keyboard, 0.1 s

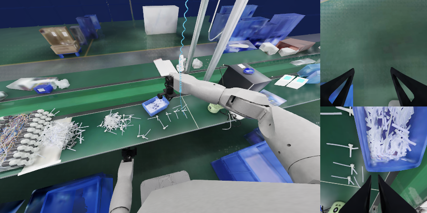R 75 623 542, -1 100 1, -49 -1 87, 16. L -301 1030 236, -21 76 61, 98 17 13, 89. Base. Head -12 53. Camera 710, 0 80 60, 100 0 0

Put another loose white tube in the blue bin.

R> d12 f1 q2 z2 L> x1
